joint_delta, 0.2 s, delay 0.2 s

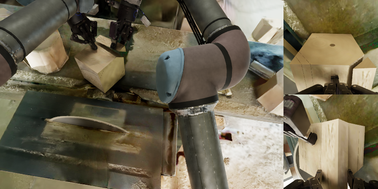R joints 99 -30 29 -55 -64 135, 659 10 140, -57 34 -75, 52 -55 -65, 51. L joints 70 -47 62 -90 -121 118, 663 104 144, -38 -41 -83, 73 -68 0, 1. Camera 77 -4 760, 49 -9 -87, -10 -99 5

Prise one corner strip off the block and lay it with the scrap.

R501529441543492494460 L500500500500500500499
